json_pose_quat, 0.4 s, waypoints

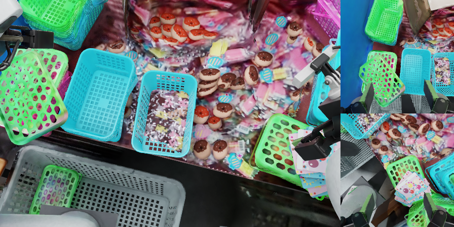R 263 -242 326, 14 16 -98, 76 -65 0, 88. L 350 292 389, 47 1 -88, 0 -100 -1, 88. Camera 68 -4 954, 29 3 -96, 12 -99 0
{"right": {"position": [0.263, -0.242, 0.326], "rotation": [0.043, -0.904, -0.415, -0.096], "gripper": 0.088}, "left": {"position": [0.350, 0.292, 0.389], "rotation": [0.006, -0.970, 0.002, -0.244], "gripper": 0.088}}

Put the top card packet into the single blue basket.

{"right": {"position": [0.250, -0.253, 0.294], "rotation": [0.042, -0.766, -0.639, -0.064]}}
